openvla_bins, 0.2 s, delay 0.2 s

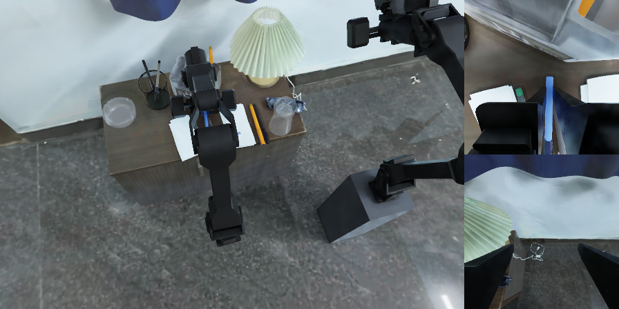R 342 -324 821, -19 -43 88, 97 -24 9, 86. L -84 -130 1021, -3 23 97, 99 -13 6, 7. Camera 900, 1 -41 -91

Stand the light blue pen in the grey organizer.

128 128 128 128 128 128 254 124 127 120 141 122 134 14
